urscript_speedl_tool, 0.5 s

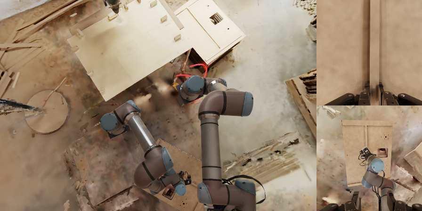R 256 1051 -328, -29 96 2, -49 -13 -86, 50. L 171 1698 -340, 6 99 10, 47 -12 87, 17. Camera 1894, 0 99 15, 100 0 0

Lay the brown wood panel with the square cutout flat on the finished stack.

speedl(in_tool([0.000, 0.000, 0.000, 0.00, 0.00, 0.00]), a=5) # right
rq_move(110) # right
speedl(in_tool([0.000, 0.001, 0.015, 0.06, -0.01, 0.00]), a=5) # left
rq_move(255) # left
